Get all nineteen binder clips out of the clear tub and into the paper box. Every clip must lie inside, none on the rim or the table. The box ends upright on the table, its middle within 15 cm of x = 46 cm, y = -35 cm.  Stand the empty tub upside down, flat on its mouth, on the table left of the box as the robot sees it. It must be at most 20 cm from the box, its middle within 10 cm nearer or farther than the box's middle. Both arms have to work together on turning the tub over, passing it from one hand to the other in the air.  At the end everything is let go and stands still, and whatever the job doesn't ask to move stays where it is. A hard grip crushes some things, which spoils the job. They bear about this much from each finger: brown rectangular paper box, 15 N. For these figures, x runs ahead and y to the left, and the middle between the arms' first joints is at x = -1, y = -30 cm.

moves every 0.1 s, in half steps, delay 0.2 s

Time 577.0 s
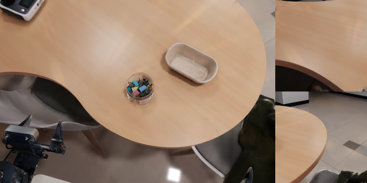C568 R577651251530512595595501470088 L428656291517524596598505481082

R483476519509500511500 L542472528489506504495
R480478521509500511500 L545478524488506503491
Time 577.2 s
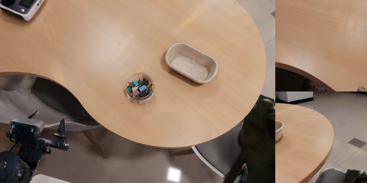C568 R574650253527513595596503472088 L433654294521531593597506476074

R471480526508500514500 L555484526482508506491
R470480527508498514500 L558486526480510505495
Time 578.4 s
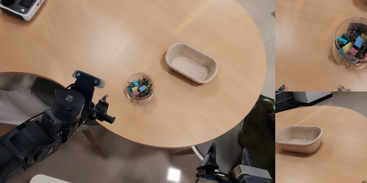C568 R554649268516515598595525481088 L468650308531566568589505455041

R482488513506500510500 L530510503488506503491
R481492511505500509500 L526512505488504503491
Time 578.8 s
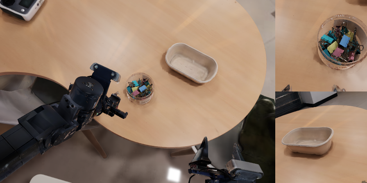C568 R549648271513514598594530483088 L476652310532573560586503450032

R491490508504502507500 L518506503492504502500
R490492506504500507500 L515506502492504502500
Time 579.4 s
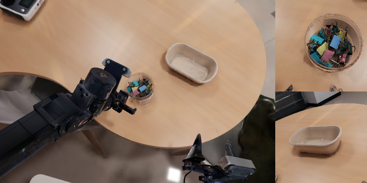C568 R545649273511514598593534485088 L482654311532578553585501447030

R499492503 L505502497
R500492500
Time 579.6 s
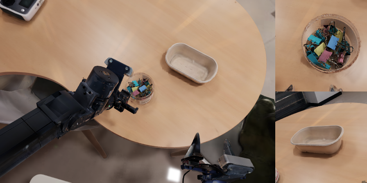C568 R545649274511514598593534485088 L483654312532579552584501446030

R500492500
R500492500
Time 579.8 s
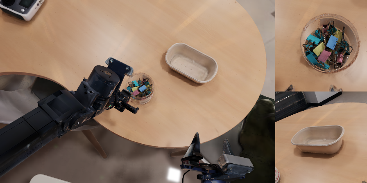C568 R544649274511514598592535485088 L483654312533579552584501446030

R503494501
R503494501
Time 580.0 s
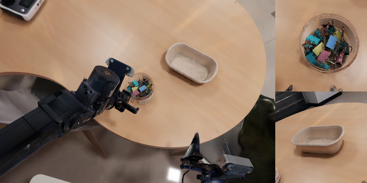C568 R544649274511514598592535485088 L483655312533579552584501446030

R501492502
R500494500
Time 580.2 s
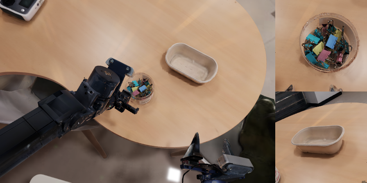C568 R544649274511514598592535485088 L483655311533579551584501446030

R501494502
R501494502
R502494499
R502492499
R503494501
R501496502
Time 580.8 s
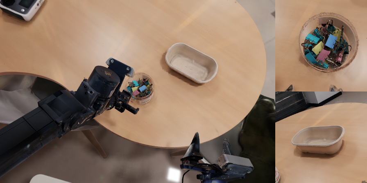C568 R544649274511514598592535485088 L483655311533580551584500446030

R500494500
R500494500
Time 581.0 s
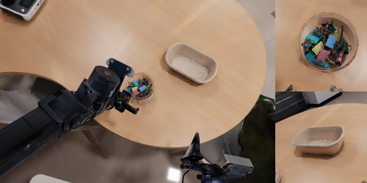C568 R544648274511514598592535485088 L483655311533580551584500446030

R502494499
R503494501
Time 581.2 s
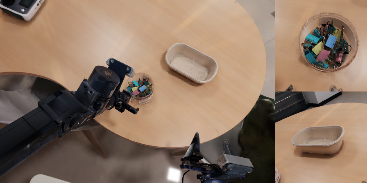C568 R544649274511514598592535485088 L483655311533579551584500446030

R503494501
R503494501
R500494500
R500494500
R500494500
R503494501
R503494501
R491498505503498505500 L502506511491498505500
R483500510502496511500 L502510520485496509500
R470502516503492517500 L503522528476494514500
R465502519504488519500 L500532535469492518500
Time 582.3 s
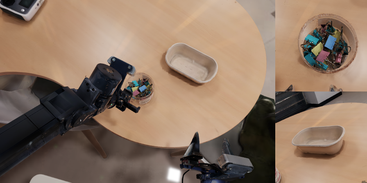C568 R544649274511514598592536485088 L484654313532581549584500446030

R455504522504486523500 L500540539464492522500
R450502525504484526500 L499544538462490523500
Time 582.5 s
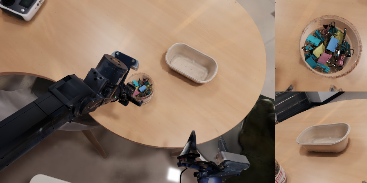C568 R541650276508514599591540487088 L485656316527586544585500447030

R445504526503482528500 L497552534462490523500
R447504525503482528500 L498560532463492520500
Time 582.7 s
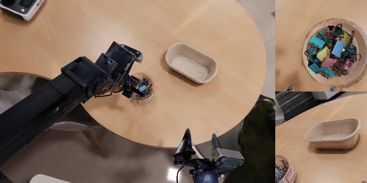C568 R537651278503514599588546491088 L486659321520592535586500449030

R445504526503482528500 L496560521471494515500
R445504526505484527500 L496556512481496511500
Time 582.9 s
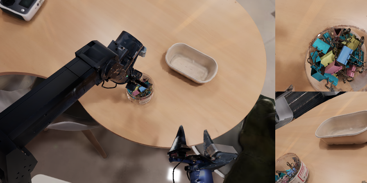C568 R533652280497514599585553495088 L487664325514596525587500451030

R445504526505484527500 L497542507490498506500
R447504525505482527500 L499536505495498503500
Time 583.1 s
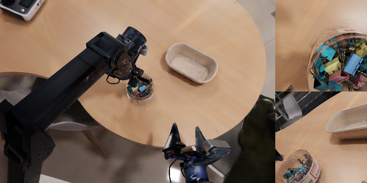C568 R528654283491514599580560499088 L487670328509598517588500453030

R447502525504482530500 L499530503
R447502525503482528500 L499528505
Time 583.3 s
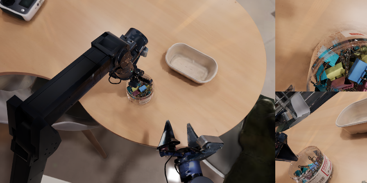C568 R523655286485512598575566503088 L487674328507599515588500453030

R467498515502490520500 L497518502498498501470
R486494504503494510500 L496510500498498501470
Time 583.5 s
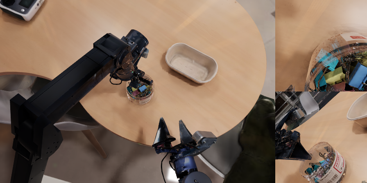C568 R518656288479510597569572507088 L488676329507599514588500453030

R497494499 L496504500498498501484
R497496499 L497504499
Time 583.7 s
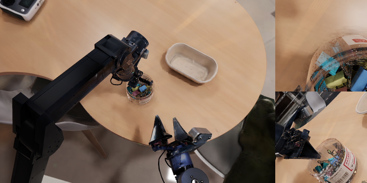C568 R516656289476509597565575509088 L488677329507599514588500453011

L497504499
L496502498
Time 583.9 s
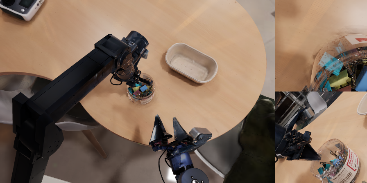C568 R516656289476508597565576510088 L488677329507599514588501453005

L497494499501498497496
L497482499500500493496
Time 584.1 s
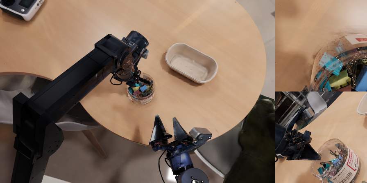C568 R516656289476508597565576510088 L488677329507599514589501453005

L502466499503500482496
L504450500505500474496
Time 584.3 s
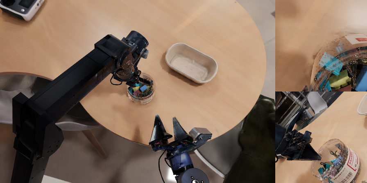C568 R516656290476508597565576510088 L488677329507599514589500454005

L513444506508500467496
L519448508509500464496
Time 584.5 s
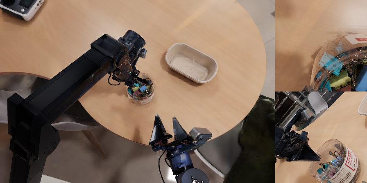C568 R515656289476508597564576510088 L487675328512598514589496454005

L519458505508500463496
L521460504509500460496
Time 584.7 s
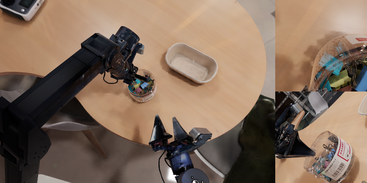C568 R515656289475507597564576510088 L488671329521596516588488455005

L525462506510502459496
L525464506510502462496
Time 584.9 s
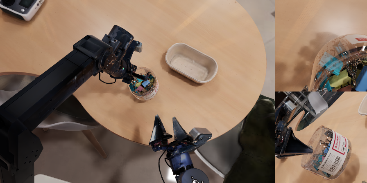C568 R515656289475507597564576510088 L489669329531593518587480455005

L520472507509502472496
L517474506507500473496
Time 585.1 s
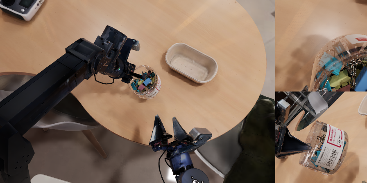C568 R515656289475508597564576510088 L490667329541589520584472454005

L519474505508500470496
L519472505507500473496
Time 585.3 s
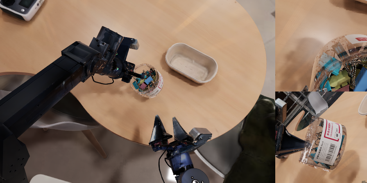C568 R515656289475508597564576510088 L492666329547585521582466454005

L520468507508502470496
L522470506508502467496
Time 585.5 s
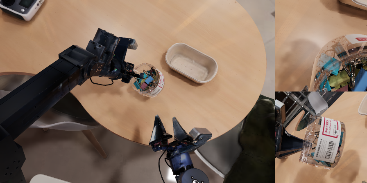C568 R515656289475508597564576510088 L492665329553582523580461454005

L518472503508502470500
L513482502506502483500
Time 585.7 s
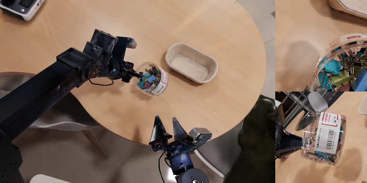C568 R515656289475508597564576510088 L494664330559577524576456453001

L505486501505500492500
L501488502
